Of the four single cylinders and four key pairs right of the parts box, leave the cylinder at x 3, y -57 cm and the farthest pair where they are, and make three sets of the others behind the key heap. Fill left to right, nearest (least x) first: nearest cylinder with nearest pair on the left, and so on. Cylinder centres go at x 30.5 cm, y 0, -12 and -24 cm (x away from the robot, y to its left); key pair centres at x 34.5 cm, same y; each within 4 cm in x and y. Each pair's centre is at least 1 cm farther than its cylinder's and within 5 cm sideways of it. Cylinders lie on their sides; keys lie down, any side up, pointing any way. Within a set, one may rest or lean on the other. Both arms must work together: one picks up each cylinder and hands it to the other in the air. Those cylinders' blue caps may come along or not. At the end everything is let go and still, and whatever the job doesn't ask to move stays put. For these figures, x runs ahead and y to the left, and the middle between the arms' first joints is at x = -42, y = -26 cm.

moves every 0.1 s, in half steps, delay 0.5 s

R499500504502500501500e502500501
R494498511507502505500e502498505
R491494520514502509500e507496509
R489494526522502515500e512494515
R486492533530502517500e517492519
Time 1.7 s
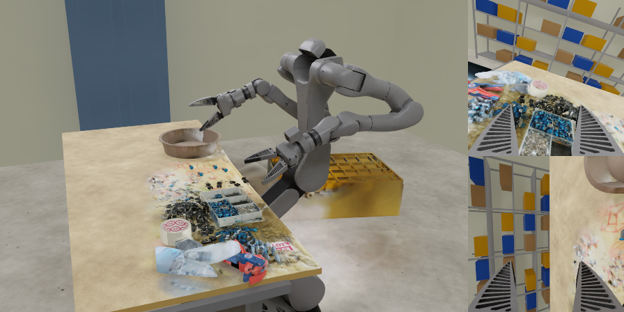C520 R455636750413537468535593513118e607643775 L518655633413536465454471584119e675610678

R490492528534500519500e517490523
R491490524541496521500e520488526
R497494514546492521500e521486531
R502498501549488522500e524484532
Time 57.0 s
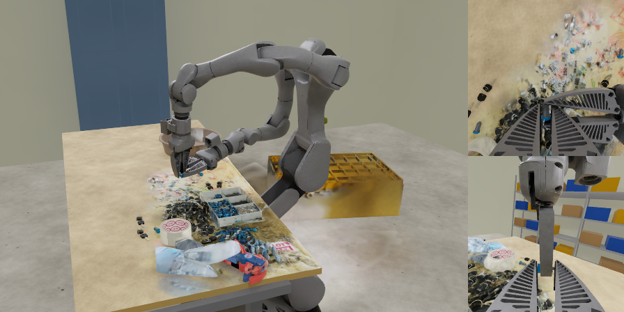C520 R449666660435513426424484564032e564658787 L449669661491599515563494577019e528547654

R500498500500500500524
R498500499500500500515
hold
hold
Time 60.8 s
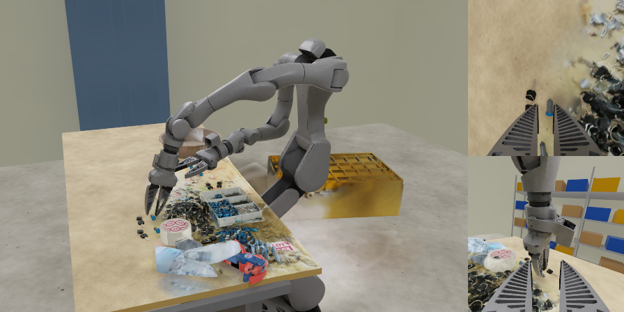C520 R448666660435513425424484563053e563658787 L424695631469594487585533541028e522570659

L495472502
L502498505
L502500505
L501498504
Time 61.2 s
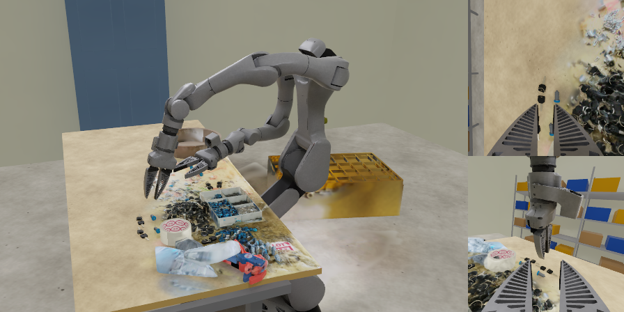C520 R448666660435513425424484563053e563658787 L425676631470594486585533541028e524557657

L499498504
L499498504
hold
hold
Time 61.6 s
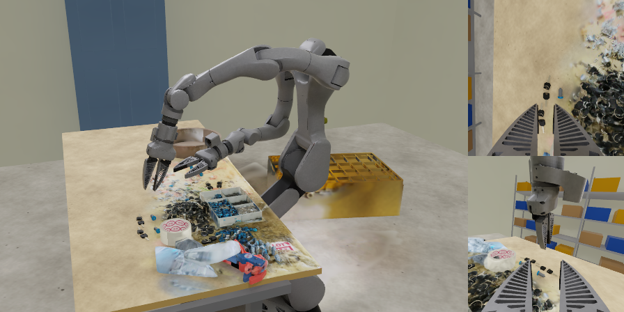C520 R448666660435513425424484563053e563658787 L424670631469594486585534541028e525552657

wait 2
R499504508e503500503
R495512530504502495500e513500505
R493524561511506487500e529498508
R494542592516510480500e543496509
R502554622516512474500e557494514
R514564650517514470500e565490519
R530570670520516467500e569488521
R550570680519518464500e571484522
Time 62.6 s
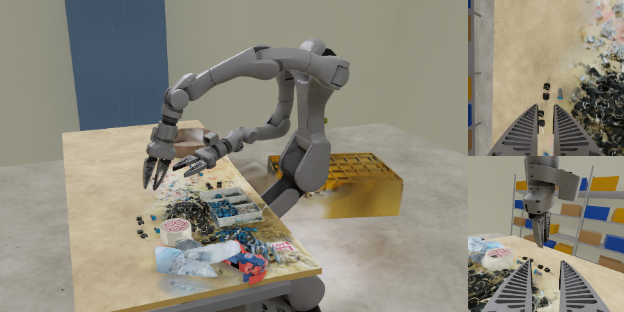C520 R447666665434516427425484564053e565657787 L424670631469594486585533541028e525552657

R565564679517518464500e568480523
R576556666517518466500e562480523
R577542641513516471500e553480519
R566530605508512477500e541482515
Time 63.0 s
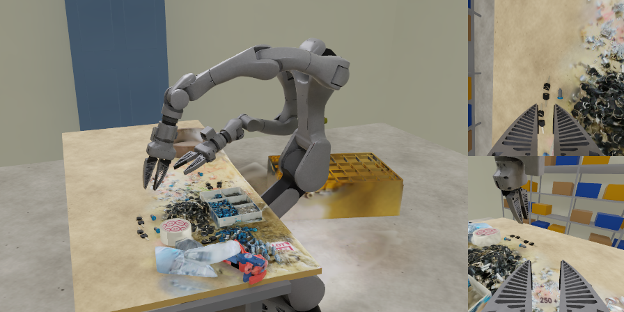C520 R445675692432536436429489570053e575656790 L424670631469594486585533541028e525552657

R545520563505508485500e526488510
R523510525503504492500e511496504
R508504507
R505504504
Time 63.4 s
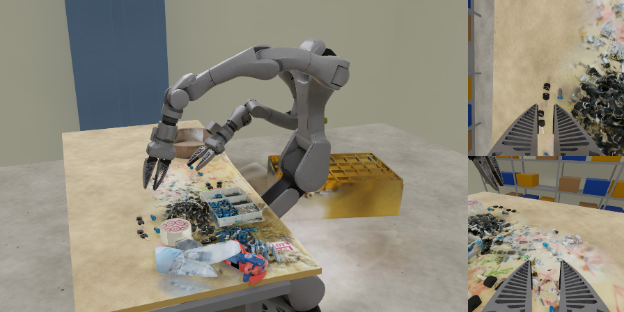C520 R456686728435558450437496577053e587653794 L424670631469594486585533541028e525552657

R503504503
R503502503
hold
hold
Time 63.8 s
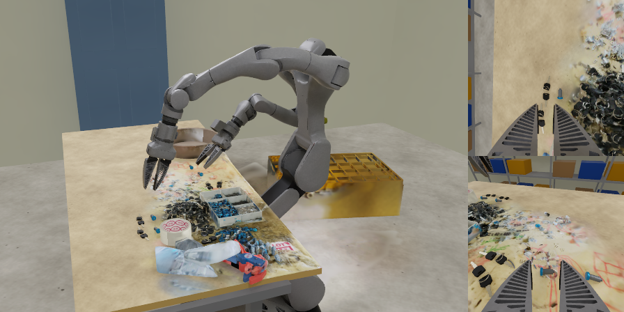C520 R463689739438564455440499580053e591651796 L424670631469594486585533541028e525552657

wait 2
L508510513501502498500e501500498
L530536553505506493500e500500500
L559566600505510485500e499502504
L592584644508516477500e495506507
L623592670508522473500e495508507
L644582682506526472500e495508507
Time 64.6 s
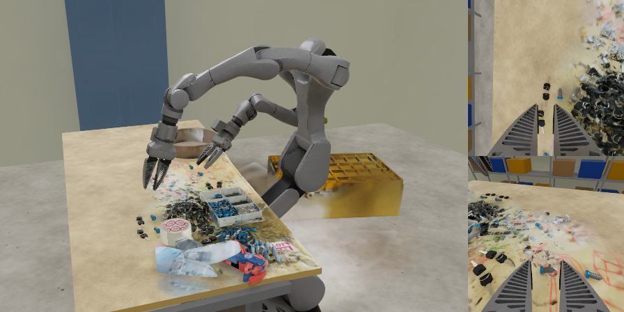C520 R463689739438565455440499580053e592651796 L425670632470594487585533541028e525552657

L657564678504530476500e495508507
L658544664503532480500e496508505
L648524639502532482500e495508507
L627512608500530487500e496508505
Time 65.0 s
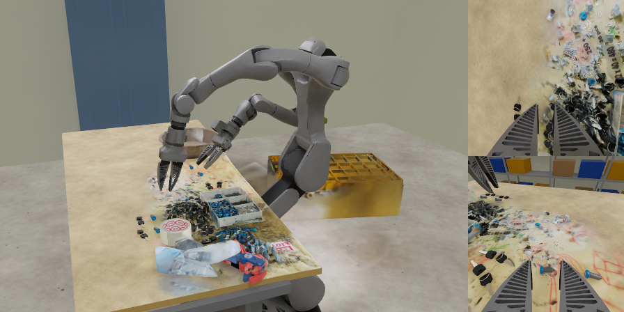C520 R463689739438565455441499580053e592651796 L438682656480598494591521535028e525552658

L595504577501524492500e497508503
L557502542499514496500e497506501
L521504514e499504502
L504504501
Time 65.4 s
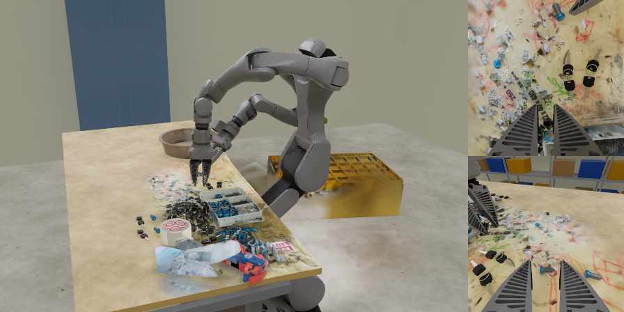C520 R463689739438565455441499580053e592651796 L468692693495600501599505515028e525553659

hold
hold
hold
hold
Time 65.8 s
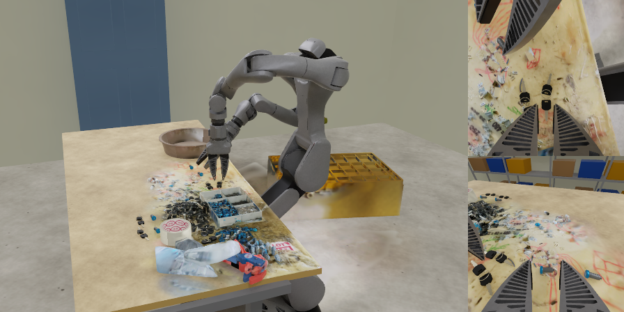C520 R463689739438565455441499580053e592651796 L485693707501600502600499501028e524553659

R489510496 L497508497500500500507
R482518491500498500500 L497512497500500500507
R479514488 L497512497500500500505
R488510487 L497514501
R496510488 L497516503
R499512491 L497516503
R500512494 L497512503
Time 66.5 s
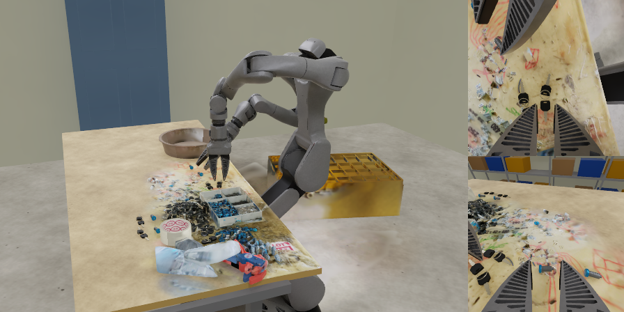C520 R462691740439566456441499581053e591651796 L485694707501600501600499501032e524554660

R500510494 L497510503
R501508492 L497510503
R501506492 L497510503
R501506492 L497508503
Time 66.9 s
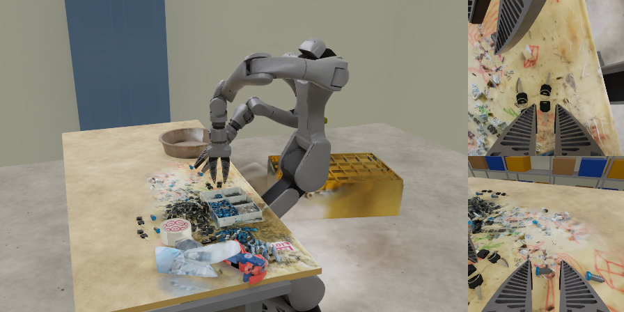C520 R460694739439565456440499580053e590652796 L485696706501600501600499501035e524556660

R500508494 L497508503
R500504494 L495506502
R500500494 L497502503
R500498494 L497500503
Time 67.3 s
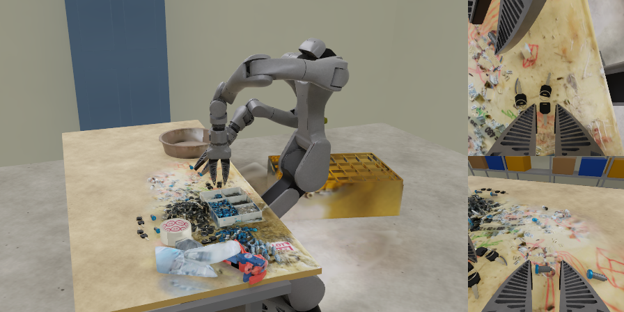C520 R460696739439565456440499580053e590651796 L485698706501600501600499501035e523557660

R500498494 L497502503
R500498494 L497502503
R501500496
hold
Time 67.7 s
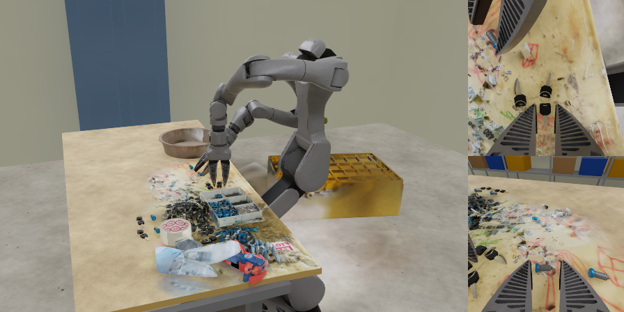C520 R460697739439565456440499580053e591651796 L485699706501600501600499501035e523558660

hold
hold
L500500500500500500480
L500500500500500500480
L500500500500500500492
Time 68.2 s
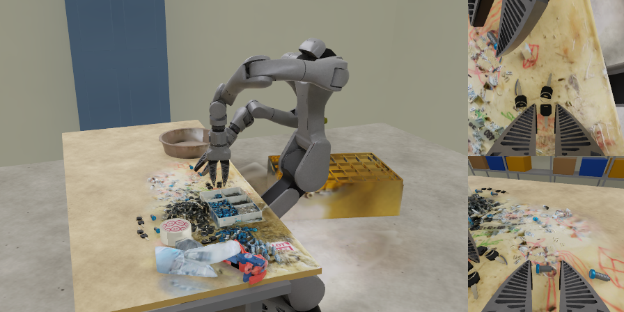C520 R460697739439565455440499580053e591651796 L485700706501600501600499501035e523558660

hold
hold
hold
L500476500500500500505
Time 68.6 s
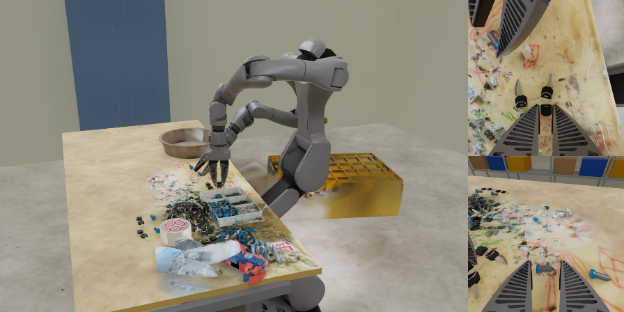C520 R460697738439565455440499580053e591651796 L485700706501600501600499501022e523558660

L500454500
L502418501
L501394496
L498382493
L496382492
L496428492
